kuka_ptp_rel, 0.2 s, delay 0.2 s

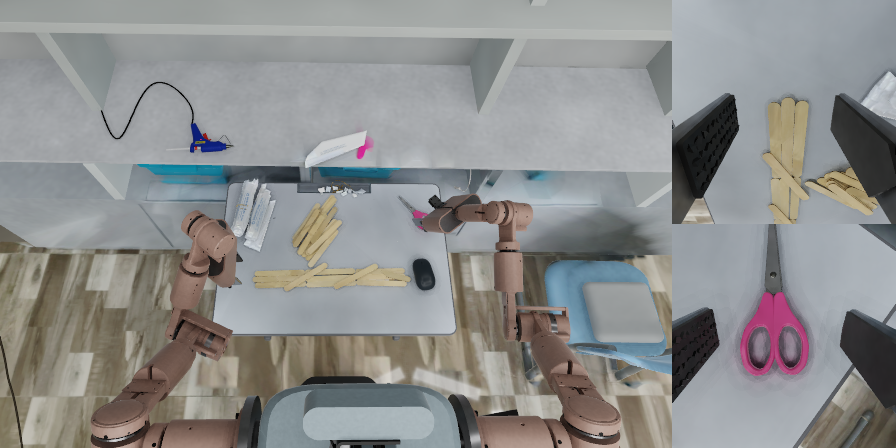R joints -54 80 88 -72 28 84 -37, 640 -264 43, 40 31 -86, 61 -79 0, 79. L joints -123 -94 115 -106 -21 134 -130, 435 301 103, 0 -10 -99, 100 3 0, 59. Camera 27 51 1311, 42 -2 -91, -1 -100 2

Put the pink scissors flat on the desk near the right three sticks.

R: PTP_REL {A1 -0.41, A2 0.07, A3 -0.01, A4 1.12, A5 0.01, A6 -1.44, A7 -0.63}
R: GRIP(79.7)
L: GRIP(60.2)
